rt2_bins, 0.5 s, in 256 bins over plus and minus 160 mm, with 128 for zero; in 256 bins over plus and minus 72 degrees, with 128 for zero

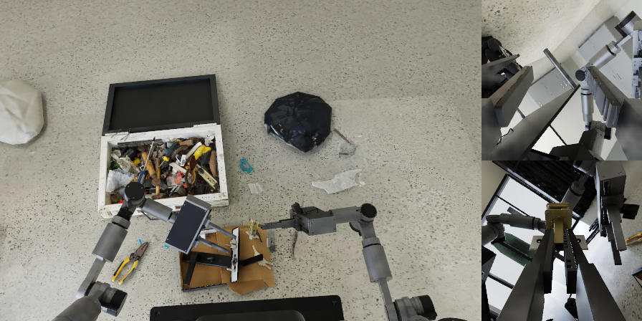R 356 -67 366, -13 98 12, 51 17 -84, 7. L 346 42 259, -39 -87 -28, 62 -48 62, 45. Camera 15 8 1428, 46 -1 -89, -5 -100 -1

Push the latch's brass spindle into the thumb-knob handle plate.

0 128 128 128 128 128 128 255 131 198 25 182 78 84 132
